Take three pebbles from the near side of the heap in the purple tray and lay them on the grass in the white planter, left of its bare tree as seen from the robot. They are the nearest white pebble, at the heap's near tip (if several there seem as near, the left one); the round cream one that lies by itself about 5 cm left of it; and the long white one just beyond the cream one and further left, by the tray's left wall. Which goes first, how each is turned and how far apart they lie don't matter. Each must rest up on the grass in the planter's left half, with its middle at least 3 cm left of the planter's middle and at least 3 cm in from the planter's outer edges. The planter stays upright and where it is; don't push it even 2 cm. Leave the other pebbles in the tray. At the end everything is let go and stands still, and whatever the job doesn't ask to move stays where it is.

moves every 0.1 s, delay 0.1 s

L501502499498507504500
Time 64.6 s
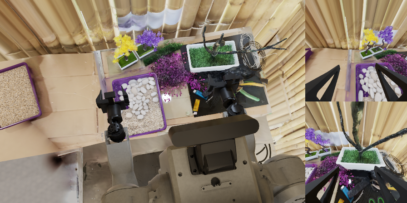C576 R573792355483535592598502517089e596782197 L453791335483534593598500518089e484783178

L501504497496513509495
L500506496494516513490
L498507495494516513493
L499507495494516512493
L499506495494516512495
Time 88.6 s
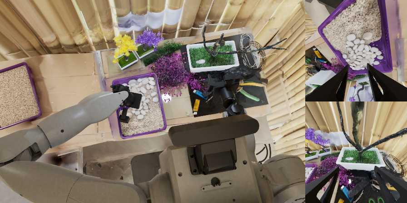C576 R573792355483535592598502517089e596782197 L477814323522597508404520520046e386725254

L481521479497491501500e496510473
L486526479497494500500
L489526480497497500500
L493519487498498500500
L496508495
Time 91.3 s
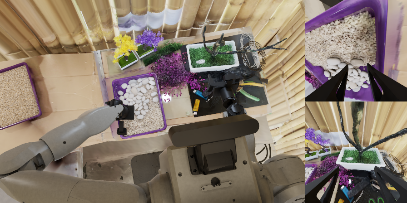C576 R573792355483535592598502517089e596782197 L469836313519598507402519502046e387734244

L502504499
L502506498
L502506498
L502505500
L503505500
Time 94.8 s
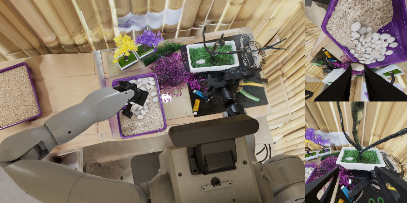C576 R573792355483535592598502517089e596782197 L488811330530595511414522546028e390731258

L518485529506512499490
L524486530506514498490
L521491525505512498490
L523492523505510498490
L524494524504511499490e515492531
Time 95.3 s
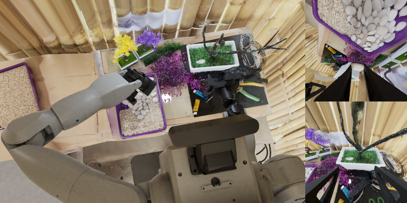C576 R573792355483535592598502517089e596782197 L497805342535593513427519565028e395727272

L525494529505512499490e518490535
L519490523504508499490
L519488526505507498490
L521493524504509498490
L525495529505511499490
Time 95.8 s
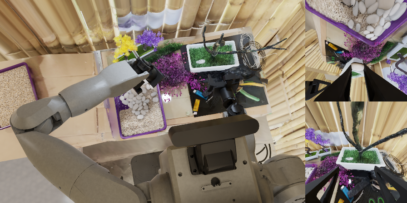C576 R573792355483535592598502517089e596782197 L506804352539591512439516577028e401724283

L521493519504508499490
L521491521504508498490
L522493523504510498490
L524494532506511499490e524500523
L520491521504507499490e517505514
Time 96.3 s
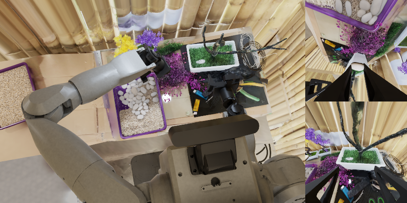C576 R573792355483535592598502517089e596782197 L517803365542590511455511589028e410722295

L522494518504509497490
L524500517504514498490
L515502518505511500490
L524494520504508499490
L530494522503508497490
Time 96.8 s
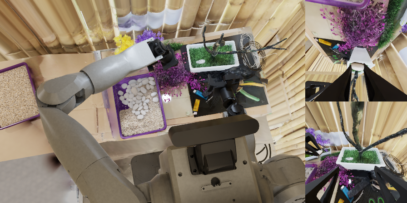C576 R573792355483535592598502517089e596782197 L526802371546588508470507595028e419721303

L531501527504508499490e533503520
L523501514502506499490
L524505509502507499490
L528509511503509498490
L531511518505510499490
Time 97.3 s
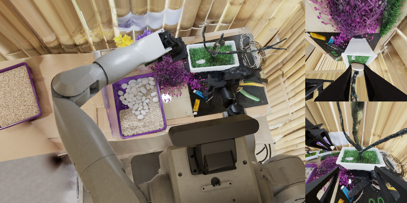C576 R573792355483535592598502517089e596782197 L537803380550586507482503598028e431721310

L538510512503507499490
L538511508
L533513505
L525514502
L519513502
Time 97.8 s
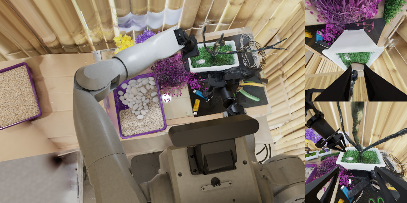C576 R573792355483535592598502517089e596782197 L553808386551586506489499599028e447724316

L514511503
L511509502
L507506500
L507505500
L505506501
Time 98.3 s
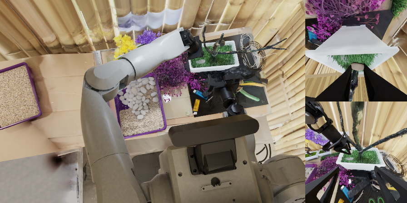C576 R573792355483535592598502517089e596782197 L558813387551586506489499599028e453728317

L505507501
L506506500
L506506500
L505505501
L503503501
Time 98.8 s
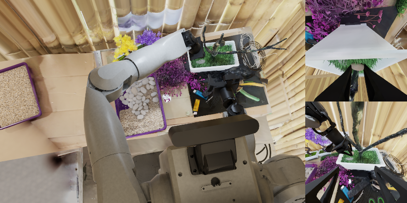C576 R573792355483535592598502517089e596782197 L560816387551586506489499599028e456729317

hold
hold
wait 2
L500499500500500500514
L500500500500500500512
L500499500500500500510
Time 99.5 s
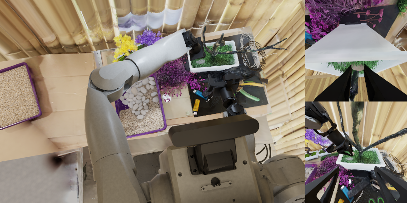C576 R573792355483535592598502517089e596782197 L560816387551586506489499599033e457730317

hold
hold
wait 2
L492490500
L484480499499500499500
L469473497
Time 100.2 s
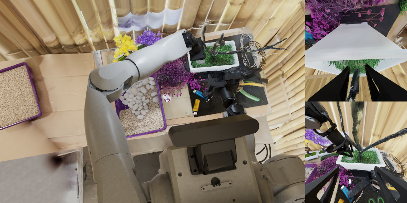C576 R573792355483535592598502517089e596782197 L560815386551586505490500600038e454729317

L456471499
L453476496499495501500
L458482491498493501500
L464485488498493501500
L467490482497492502509
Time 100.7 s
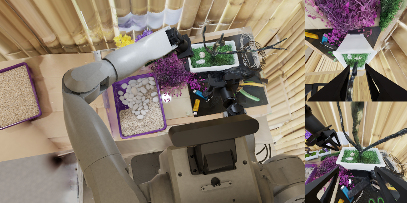C576 R573792355483535592598502517089e596782197 L542803383551586507484501599038e436722313

L466492480496490502509
L466492478496490501506
L476497485497493501500
L478501482496491502500
L479501477495487502500
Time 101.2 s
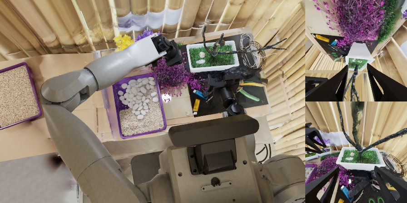C576 R573792355483535592598502517089e596782197 L528800375546588510469505595047e421722304

L479502466493484501500
L472510466493482503500
L480512474494489502500
L483511473494490501500e484505482
L482506472494487502500e483502482
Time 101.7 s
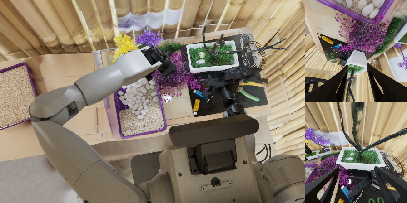C576 R573792355483535592598502517089e596782197 L518802362540591513446511584047e411729292

L485500475495489501500
L480503477496489502500
L478509471495486503500e482501479
L483509469494489502500e484494485
L482506472495489502500
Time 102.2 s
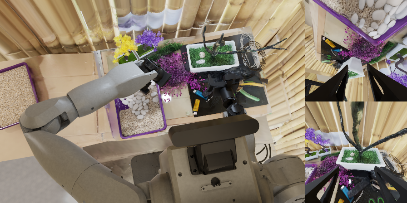C576 R573792355483535592598502517089e596782197 L510805349533593513429515568047e404731283

L479499479497486502500
L484500478496489501500
L481508471494489502500e486496482
L479509469494486502500e485496480
L484504474496488501500
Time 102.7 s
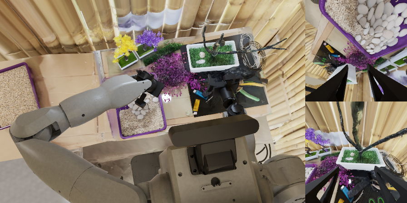C576 R573792355483535592598502517089e596782197 L501807335526596512414517548047e397730274

L481503478496487502500
L479505474495485503500
L486504476495489501500
L486506479495488502500e493507479
L485508480495484503500e495511479
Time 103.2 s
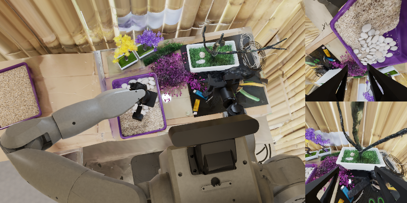C576 R573792355483535592598502517089e596782197 L493808326519598511406515529047e392729265

L487513474493483502500
L487517470492484501500
L486521477496489502500
L487523481498495501500e497512477
L491523482498498500500e499513478
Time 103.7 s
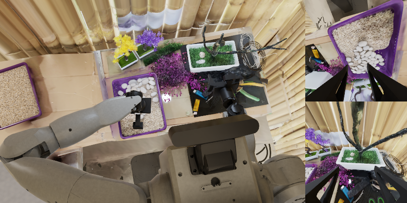C576 R573792355483535592598502517089e596782197 L486815317513599508401513504047e390732257

L493522481498498500500
L495514488
L498510495499498500500
L499509499
L499510499
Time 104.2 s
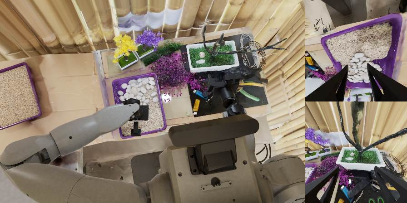C576 R573792355483535592598502517089e596782197 L484822310512599506401512502047e390736251

L501509497499499500500e503508494
L501508498e503509494
L501509495
L500509495499499500500
L500507497
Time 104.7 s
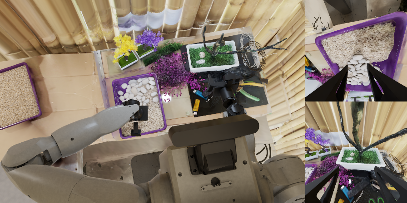C576 R573792355483535592598502517089e596782197 L483826310512599506401512499047e391739250

L501504498
L502502499
L502501500
hold
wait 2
L502503500
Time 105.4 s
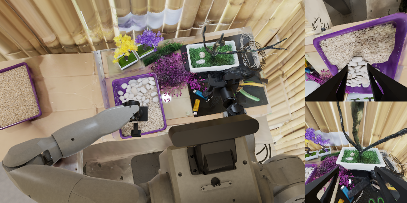C576 R573792355483535592598502517089e596782197 L483827310511599505401511499047e391739249

L502506500
L502507500500500499500
L502507499
L501507500
L501506500
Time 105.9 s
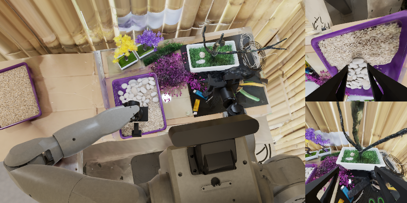C576 R573792355483535592598502517089e596782197 L484830310512599506401512499047e392740250

L502506500
L502507500500499499500
L502507500
L501507499
L501507500
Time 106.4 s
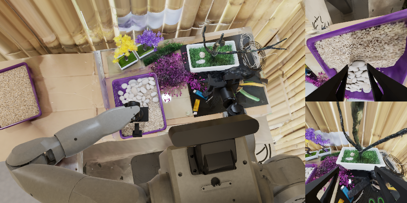C576 R573792355483535592598502517089e596782197 L484833310513599506401513498047e393742250

L501506500
L501505500
L502505500
L501506500e504507497
L501506500e503507497
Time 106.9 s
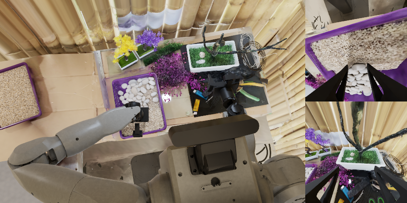C576 R573792355483535592598502517089e596782197 L484835310513599506401513498047e394743250

L502507497
L500500500
hold
hold
hold
L500501500500500500460
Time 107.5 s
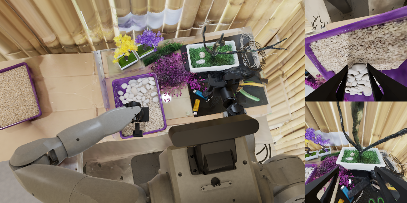C576 R573792355483535592598502517089e596782197 L485836311513599506401513498047e394744249

L500501500500500500460
L502500499500500499467
L503500499500500499472
L503500499500500499472
L502500499500500499472
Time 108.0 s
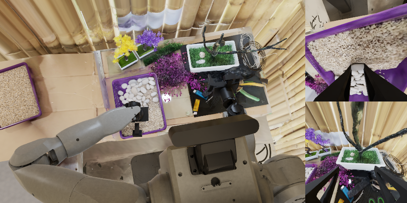C576 R573792355483535592598502517089e596782197 L484836311512599506401512498029e394744249

L502494499
L502488499
L501475500
L497465502
L494474505
L494488506
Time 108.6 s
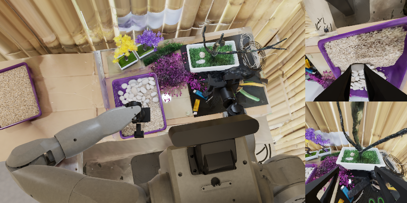C576 R573792355483535592598502517089e596782197 L487827309515599505401515498029e393742249

L494499503
L495501499
L497500500
hold
hold
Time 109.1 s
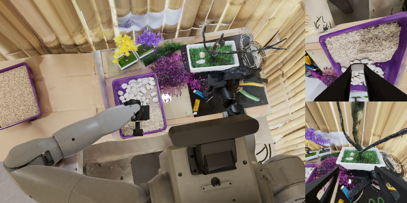C576 R573792355483535592598502517089e596782197 L485825311514599506401514498029e392740250

hold
L506489511502508499490
L513478520504516499490
L519471531506520498490
L524467537507520497490
L524472535506517497490
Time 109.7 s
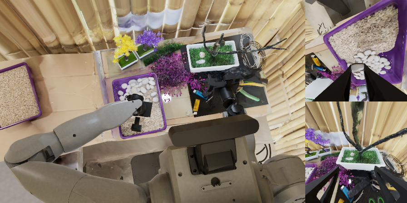C576 R573792355483535592598502517089e596782197 L489819317516599506403514520029e393739255

L521478533505515498490
L518482529504513499490e508486534
L520484528504515498490e508481537
L521482534506519498490e510479539
L521481541507520499490
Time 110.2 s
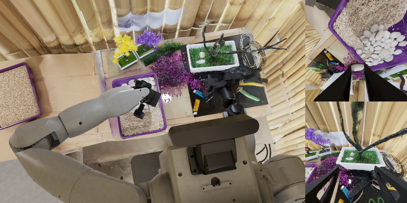C576 R573792355483535592598502517089e596782197 L499811329521597507413516546029e397735269

L522482540507518498490
L518489526504512498490e511480531
L516493524503511500490e513478532
L520490532504512499490
L521489537506513499490
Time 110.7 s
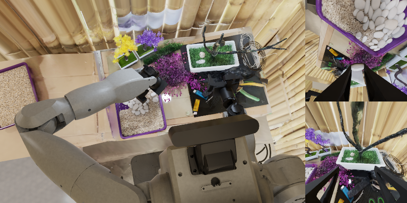C576 R573792355483535592598502517089e596782197 L507807343526596508429514569029e403727284

L524487535505513498490
L523489534504513499490
L521492532504513499490
L523491533505514499490
L524489534505514498490
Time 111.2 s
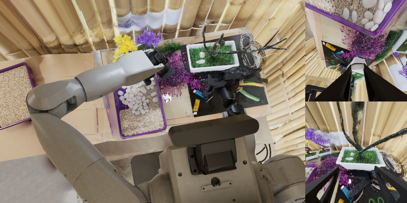C576 R573792355483535592598502517089e596782197 L518803360531595508449510586029e414719300

L522489532505513499490
L525491530504513499490e527496520
L527495529504515499490e529500519
L522501520503510498490
L524506513501509499490
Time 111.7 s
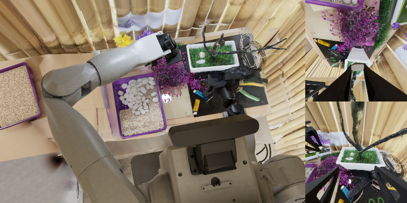C576 R573792355483535592598502517089e596782197 L527800375534594508468503595029e425714310

L529505517502510499490
L532506525504511499490
L527499516503508499490e527503512
L527503512502506499490e526507509
L527512511501506499490
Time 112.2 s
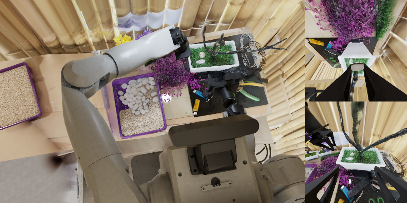C576 R573792355483535592598502517089e596782197 L539802382536593506483500599029e439714317

L525519511501506500490
L525518502500504499490
L521515500
L515514500
L510512502
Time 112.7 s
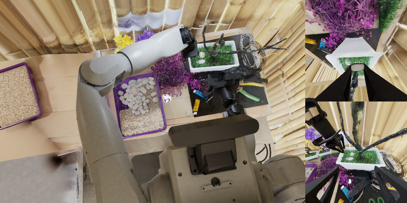C576 R573792355483535592598502517089e596782197 L549810386537593505489499599029e450718320

L508507501
L507506500
L506506500
L506508500
L505508499
